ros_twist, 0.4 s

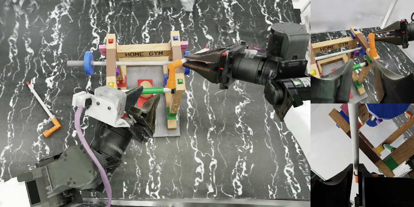R 352 -100 285, 39 84 -37, -69 0 -72, 9. L 255 -11 317, 91 -41 3, -40 -88 25, 32. Camera 61 -27 803, 34 0 -94, 4 -100 2

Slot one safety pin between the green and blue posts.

right_twist: {linear: {x: -0.001, y: -0.001, z: 0.000}, angular: {x: -0.01, y: -0.01, z: 0.00}}
right_gripper: {position: 0.000}
left_twist: {linear: {x: 0.017, y: -0.036, z: -0.016}, angular: {x: -0.05, y: 0.00, z: 0.04}}
left_gripper: {position: 0.031}
